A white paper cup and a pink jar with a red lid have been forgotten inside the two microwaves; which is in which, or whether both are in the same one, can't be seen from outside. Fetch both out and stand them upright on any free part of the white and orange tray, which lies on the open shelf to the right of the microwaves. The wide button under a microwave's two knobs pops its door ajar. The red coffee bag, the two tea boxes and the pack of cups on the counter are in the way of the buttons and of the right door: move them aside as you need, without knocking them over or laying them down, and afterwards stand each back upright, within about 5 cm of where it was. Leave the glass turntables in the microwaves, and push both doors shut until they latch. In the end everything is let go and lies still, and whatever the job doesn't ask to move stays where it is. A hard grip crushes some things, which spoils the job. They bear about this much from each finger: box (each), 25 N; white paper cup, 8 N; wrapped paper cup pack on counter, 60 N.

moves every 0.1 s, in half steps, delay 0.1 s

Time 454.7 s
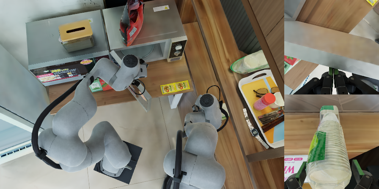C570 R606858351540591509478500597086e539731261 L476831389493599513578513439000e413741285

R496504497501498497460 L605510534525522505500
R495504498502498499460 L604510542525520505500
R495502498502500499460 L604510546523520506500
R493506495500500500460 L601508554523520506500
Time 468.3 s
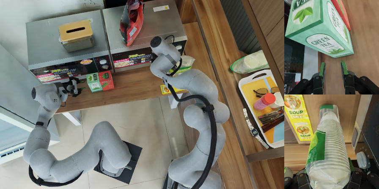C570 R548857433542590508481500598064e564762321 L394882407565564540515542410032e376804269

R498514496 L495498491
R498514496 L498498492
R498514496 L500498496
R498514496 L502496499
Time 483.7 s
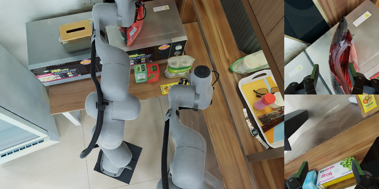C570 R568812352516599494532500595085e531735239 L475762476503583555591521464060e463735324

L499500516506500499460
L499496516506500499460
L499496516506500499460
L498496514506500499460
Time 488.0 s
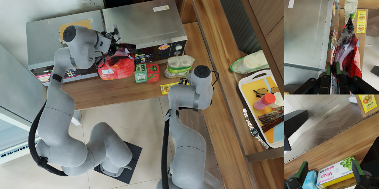C570 R568812352516599494532501595085e531735239 L459781419545583533535518408009e412742280

L474570484509518500492
L476570488509514500492
L479570493509514500492
L479570495509512500492
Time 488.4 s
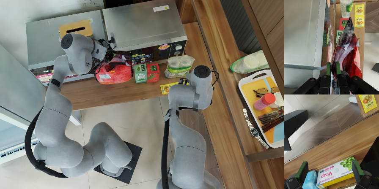C570 R569812352516599494532501595085e531735239 L454795417547583530530517406009e408745279

L479570499509512500492
L480568501509510500492
L484568504509510500492
L486570507509510500492
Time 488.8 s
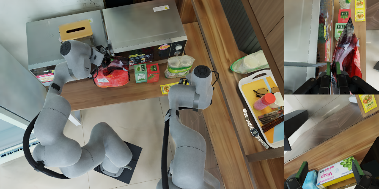C570 R569812352516599494532501595085e531735239 L449809417547583530528518406009e406746279

L488568508509510500492
L494572510509510500492
L496574511508508503492
L501558511508508503492
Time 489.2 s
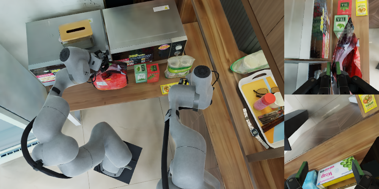C570 R569812352516599494532501595085e531735239 L445823417549582530527518406009e404748280

L507544510506508504492
L510532511506508504492
L513524512506508504492
L513520512506508504492
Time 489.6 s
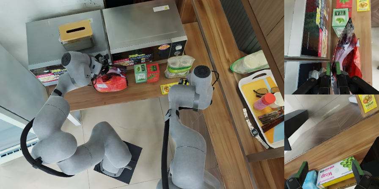C570 R569812352516599494532501595085e531735239 L444832417549582530527518406009e402748283

L512516510506508504492
L512512510506508504492
L512508510506508504492
L511508508504508504492
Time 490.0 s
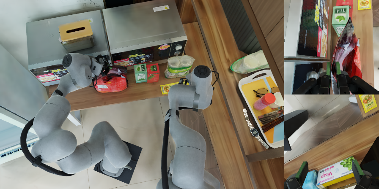C570 R569812352516599494532500595085e531735239 L444835417549582531528519406009e402748284

L510508506504508504492
L512508505504508504492
L512508505504508504540
L511508504504508504540
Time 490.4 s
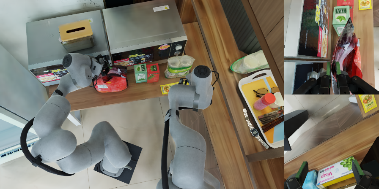C570 R569812352516599494532500595085e531735239 L444835418549582531528519406010e402748285

L511508504504508504540
L510506502504508503532
L507502501503506501523
L502500499502504499513
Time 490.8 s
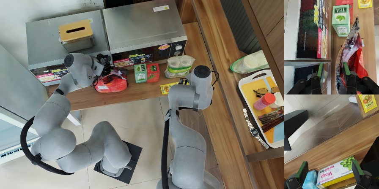C570 R569812352516599494532500595085e531735239 L445836418548582531525521405043e401748286

L502496499
L499494498
L502494499
L501496497
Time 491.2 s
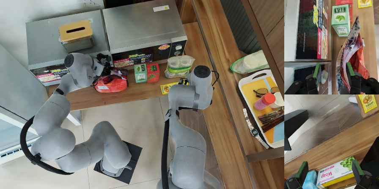C570 R568812352516599494532500595085e531735239 L445836418548582531524522405052e401749286

hold
hold
hold
hold
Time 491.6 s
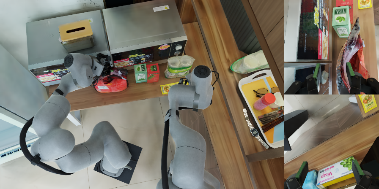C570 R568812352516599494532500595085e531735239 L446836419549581532524522406052e400750285

L497492495
L495484491
L488448481
L479412472
L478394466
L483394462
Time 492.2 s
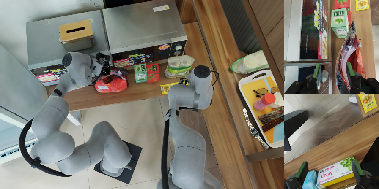C570 R568812352516599494532500595085e531735239 L445830417549581531522522405052e400750282

L503400445
L525406429
L530426435
L528448445
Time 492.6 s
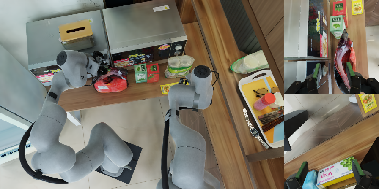C570 R568812352516599494532500595085e531735239 L444815410549581531522523405052e402752272

L521476462496496500500
L516492474495496498500
L512500483496496500500
L509502487
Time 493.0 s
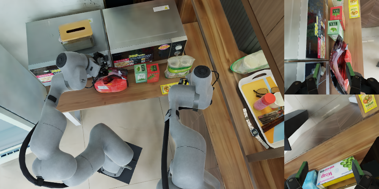C570 R568812352516599494532500595085e531735239 L446810406549581532522523405052e402754266

L508502489
L508500489
L506500490
L504500494
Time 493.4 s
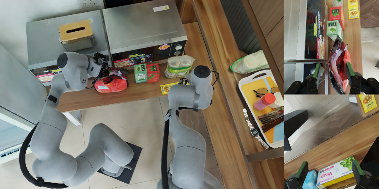C570 R568812352516599494532500595085e531735239 L447810405549582531523522405052e402754266

hold
hold
hold
hold
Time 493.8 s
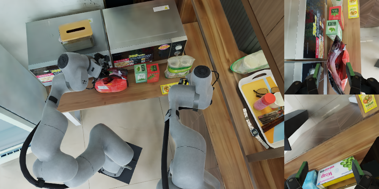C570 R568812352516599494532500595085e531735239 L447810404548582531524522405052e403754265

hold
hold
hold
hold
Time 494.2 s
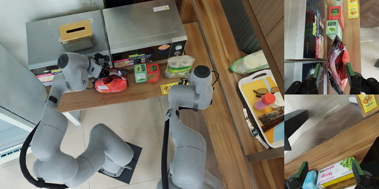C570 R568812352516599494532500595085e531735239 L447810404548582531524522405052e403754265

hold
hold
hold
hold
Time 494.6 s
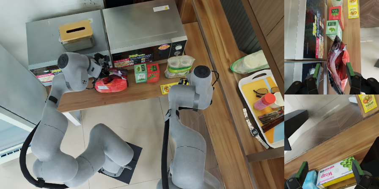C570 R568812352516599494532500595085e531735239 L447810404548582531524522405052e403754265

hold
hold
hold
hold
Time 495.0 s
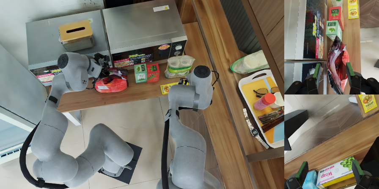C570 R568812352516599494532500595086e531735239 L447810404548582531524522405052e403754265

done
